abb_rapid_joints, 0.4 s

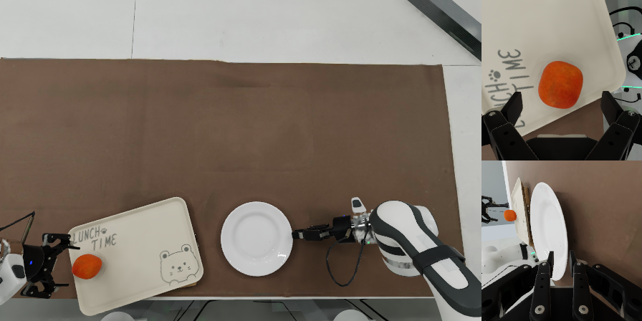R joints 12 -2 -9 -152 67 113 -55, 348 -190 52, -15 85 -50, 7 -50 -86, 27. L joints 3 -30 11 -152 -7 102 109, 274 444 117, -28 -29 -92, -96 8 27, 88. Camera 448 0 872, 16 -2 -99, 0 -100 2
T_ROB_R: MoveAbsJ [11.7,-2.1,-9.5,-151.7,66.9,113.1,-55.4], vmax, fine, tool0;
T_ROB_R: g_MoveTo 26.6;
T_ROB_L: MoveAbsJ [2.6,-29.8,10.7,-152.1,-6.9,102.1,109.4], vmax, fine, tool0;
T_ROB_L: g_MoveTo 87.8;

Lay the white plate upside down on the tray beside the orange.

T_ROB_R: MoveAbsJ [13.5,1.2,-7.7,-151.4,72.5,115.7,-58.4], vmax, fine, tool0;
T_ROB_R: g_MoveTo 26.4;
T_ROB_L: MoveAbsJ [3.1,-28.2,11.2,-146.7,-6.2,97.7,108.5], vmax, fine, tool0;
T_ROB_L: g_MoveTo 87.3;
